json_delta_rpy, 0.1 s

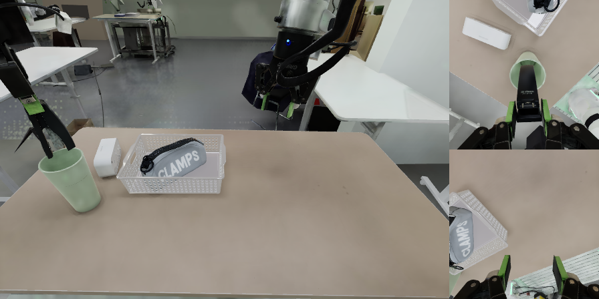R 477 -118 246, -16 11 -98, -56 -83 0, 56. L 386 375 295, 1 -1 -100, -75 -66 0, 33. Camera 21 9 484, 78 -1 -62, 1 -100 2

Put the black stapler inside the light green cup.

{"right": {"position": {"x": 0.3, "y": -0.4, "z": 0.0}}, "left": {"position": {"x": -0.1, "y": 0.7, "z": 0.1}, "rotation": {"roll": 0.1, "pitch": 0.2, "yaw": 0.0}, "grip": 0.00}}
